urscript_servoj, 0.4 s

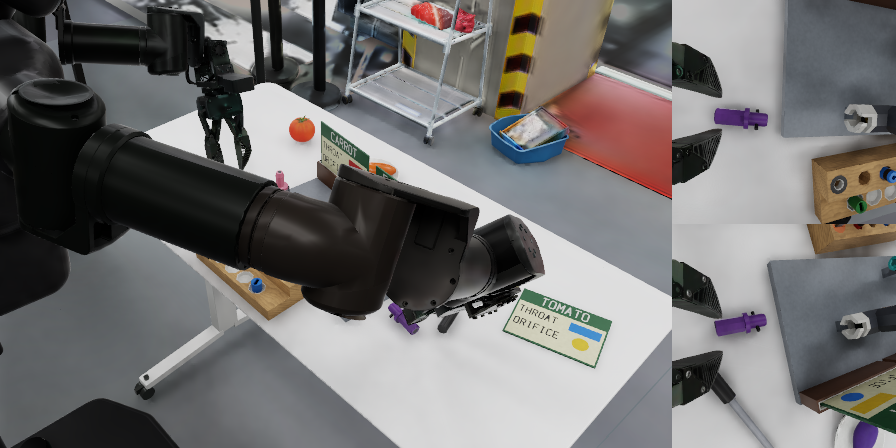R joints 96 -114 -64 -79 -47 4 45, 458 -348 53, 15 50 -86, 94 -34 -3, 36. L joints -54 44 -63 -77 -1 19 -77, 477 212 53, -13 -35 -93, -99 12 10, 35. Camera -183 -805 890, 53 56 -64, 73 -69 1
servoj([1.6688, -1.9882, -1.1184, -1.3746, -0.8168, 0.0664, 0.7771]) # right
rq_move(160) # right
servoj([-0.9492, 0.7597, -1.0982, -1.3500, -0.0242, 0.3283, -1.3502]) # left
rq_move(161) # left

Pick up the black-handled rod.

servoj([1.6481, -1.8825, -1.1476, -1.5677, -0.9967, 0.2943, 0.5208]) # right
rq_move(158) # right
rq_move(158) # left
